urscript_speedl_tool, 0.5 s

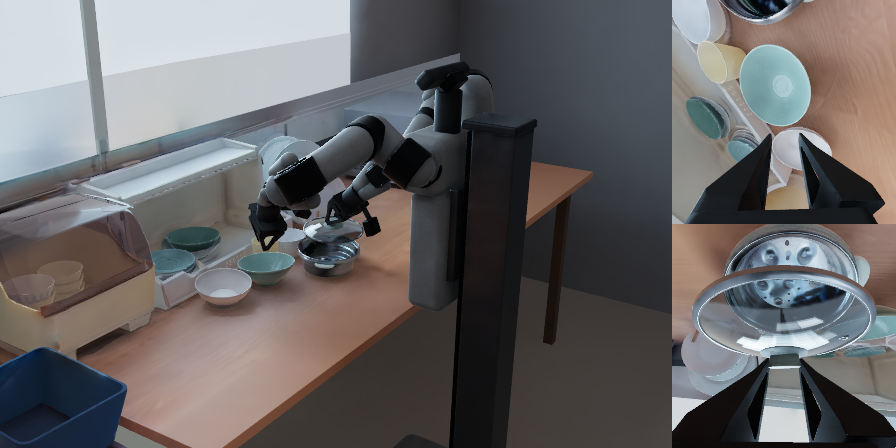R -8 707 1981, -53 72 44, -60 5 -80, 34. L -181 717 1833, -18 92 34, 42 39 -82, 33. Base. Camera 858, 0 34 94, 100 0 0

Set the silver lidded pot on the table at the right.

speedl(in_tool([0.010, 0.003, 0.036, 0.00, 0.01, 0.00]), a=5) # right
rq_move(255) # right
speedl(in_tool([0.000, 0.000, 0.000, 0.00, 0.00, 0.00]), a=5) # left
rq_move(158) # left
set_base([0.000, 0.000, 0.000])
